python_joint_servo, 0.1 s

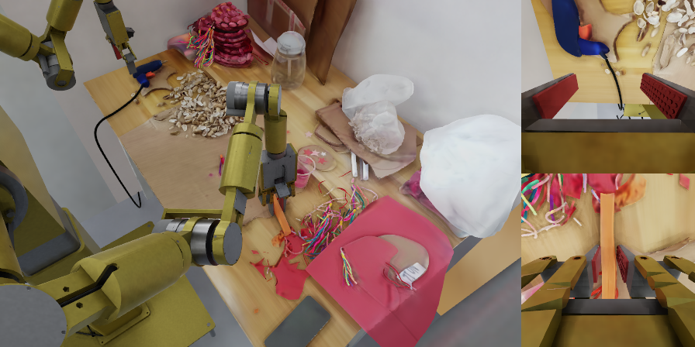R joints -46 107 -133 60 15 -109 -30, 516 -214 3, -4 -12 -99, -97 26 1, 22. L joints -121 -83 107 -116 -25 143 -34, 407 439 104, -1 0 -100, 2 -100 0, 83. Camera 182 -609 857, 34 48 -81, 81 -58 0
right.servo_j([-0.806, 1.860, -2.314, 1.046, 0.268, -1.904, -0.522])
right.gripper.move(0.022)
left.servo_j([-2.120, -1.443, 1.873, -2.032, -0.443, 2.499, -0.587])
left.gripper.move(0.083)

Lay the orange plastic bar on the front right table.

right.servo_j([-0.791, 1.860, -2.311, 1.070, 0.278, -1.937, -0.519])
right.gripper.move(0.017)
